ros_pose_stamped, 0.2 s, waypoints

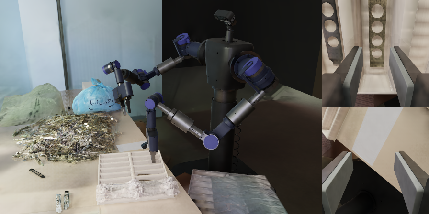R 544 -121 175, -5 55 -83, 43 -74 -52, 38. L 506 257 44, -3 0 -100, -18 -98 0, 24. Camera 979 1676 879, -32 -88 -34, -94 34 0
right_pose: {position: {x: 0.5443, y: -0.1209, z: 0.1751}, orientation: {x: -0.932, y: -0.219, z: -0.043, w: 0.287}}
right_gripper: {position: 0.0376}
left_pose: {position: {x: 0.5064, y: 0.2566, z: 0.0440}, orientation: {x: -0.996, y: 0.090, z: 0.017, w: 0.001}}
left_gripper: {position: 0.0240}

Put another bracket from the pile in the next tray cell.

right_gripper: {position: 0.0369}
left_pose: {position: {x: 0.5064, y: 0.2566, z: 0.0440}, orientation: {x: -0.996, y: 0.090, z: 0.016, w: 0.000}}
left_gripper: {position: 0.0338}
